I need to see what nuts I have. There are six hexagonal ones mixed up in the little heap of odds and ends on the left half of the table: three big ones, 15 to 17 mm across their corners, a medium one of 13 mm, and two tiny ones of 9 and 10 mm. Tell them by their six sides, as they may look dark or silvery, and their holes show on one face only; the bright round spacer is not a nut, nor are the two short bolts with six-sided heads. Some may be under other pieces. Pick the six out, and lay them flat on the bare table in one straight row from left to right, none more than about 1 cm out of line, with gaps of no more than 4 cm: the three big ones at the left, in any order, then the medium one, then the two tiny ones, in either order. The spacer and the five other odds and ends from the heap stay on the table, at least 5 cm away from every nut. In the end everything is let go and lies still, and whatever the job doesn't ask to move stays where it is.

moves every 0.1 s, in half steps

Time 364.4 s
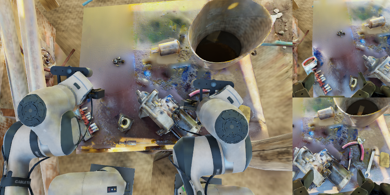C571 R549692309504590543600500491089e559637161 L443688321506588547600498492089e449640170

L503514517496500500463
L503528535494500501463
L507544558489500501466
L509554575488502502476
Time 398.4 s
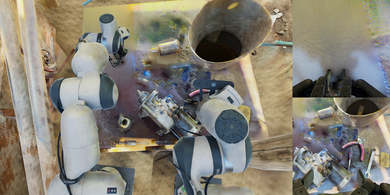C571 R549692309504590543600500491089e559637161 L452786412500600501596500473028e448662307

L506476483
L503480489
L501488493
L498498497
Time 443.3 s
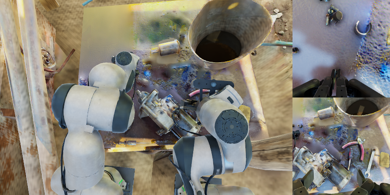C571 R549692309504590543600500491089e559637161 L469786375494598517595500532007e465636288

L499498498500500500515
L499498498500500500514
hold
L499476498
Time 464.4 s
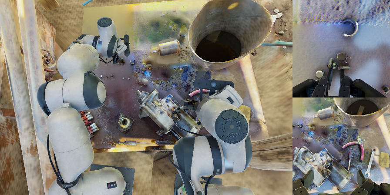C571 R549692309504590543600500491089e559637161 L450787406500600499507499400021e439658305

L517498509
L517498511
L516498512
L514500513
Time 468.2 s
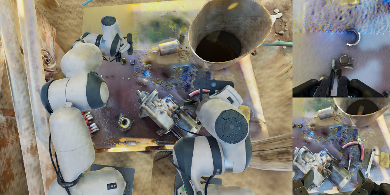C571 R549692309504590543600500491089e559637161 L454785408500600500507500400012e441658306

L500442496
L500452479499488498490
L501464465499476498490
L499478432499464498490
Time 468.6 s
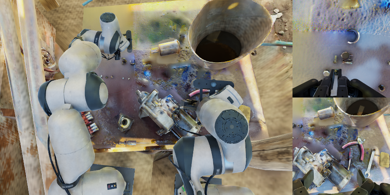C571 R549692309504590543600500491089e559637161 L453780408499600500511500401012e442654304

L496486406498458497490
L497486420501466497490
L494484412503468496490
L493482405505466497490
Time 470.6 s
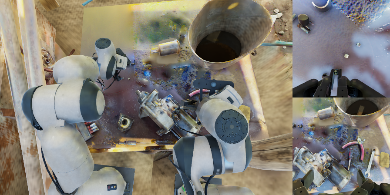C571 R549692309504590543600500491089e559637161 L449785375499600497560499420012e443637292

L509514509505492497490
L508510510505492497490
L509506511505492497490
L509502511505492497490
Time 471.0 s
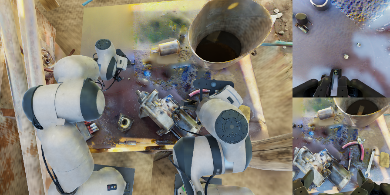C571 R549692309504590543600500491089e559637161 L450786375499600497560498420012e443638292

L509502511505492497490
L509502511505492497490
L507502508503492498490
L506502503
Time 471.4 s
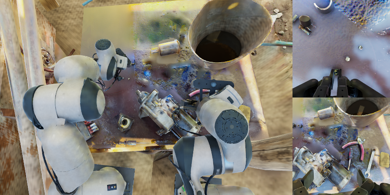C571 R549692309504590543600500491089e559637161 L450786376500600499562499422012e444638292

hold
hold
hold
hold
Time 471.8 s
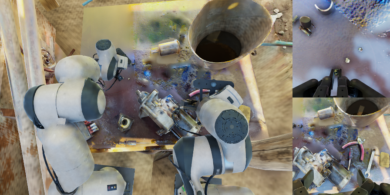C571 R549692309504590543600500491089e559637161 L451786377500600500563500423012e444638293

L497498499500502500514
L499498498500502500509
L499498498500502500509
hold
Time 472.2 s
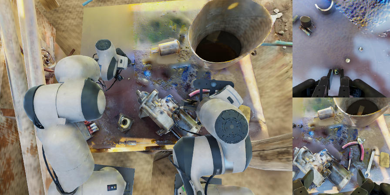C571 R549692309504590543600500491089e559637161 L451786377500600500563500423020e444638292

L500482500
L499466498
L499430494
L498396485
L498370467498502501540
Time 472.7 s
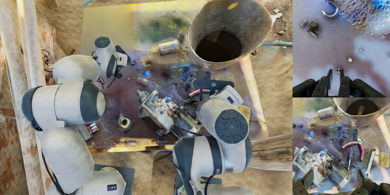C571 R549692309504590543600500491089e559637161 L450779379500600502564501423022e444635289

L499356448496502500540
L497372440496504500538
L496396438495504498528
L494434448495504498519
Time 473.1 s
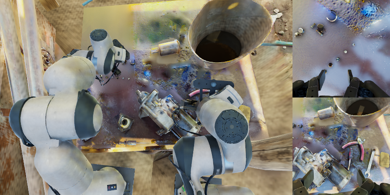C571 R549692309504590543600500491089e559637161 L451764376499600502564502424051e445626279

L495466457495504498509
L496486468495504498500
L499494473495506498500
L500492479495506498500
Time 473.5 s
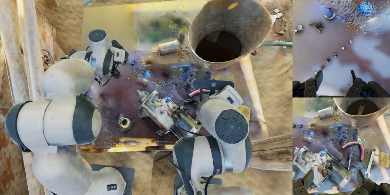C571 R549692309504590543600500491089e559637161 L450761372499600502565502424061e445624276

L500490484495506498500
L498488488
L497488490
L497492495
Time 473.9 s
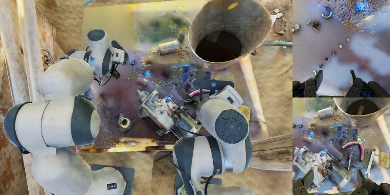C571 R549692309504590543600500491089e559637161 L450759371500600500563500422061e445623275

L501496497
hold
hold
hold
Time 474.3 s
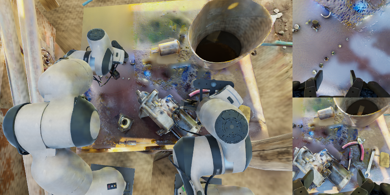C571 R549692309504590543600500491089e559637161 L450759370500600499562499422061e445623274

hold
hold
hold
hold
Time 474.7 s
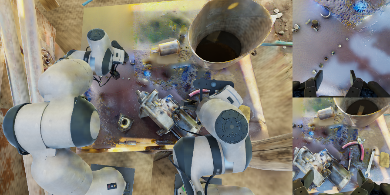C571 R549692309504590543600500491089e559637161 L450759370500600499562499422061e445623274

hold
hold
hold
hold
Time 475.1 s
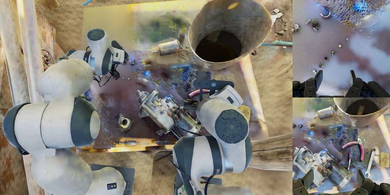C571 R549692309504590543600500491089e559637161 L450759370500600499562499422061e445623274

hold
hold
hold
hold
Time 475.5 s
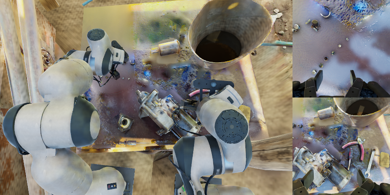C571 R549692309504590543600500491089e559637161 L450759370500600499562499422061e445623274

done
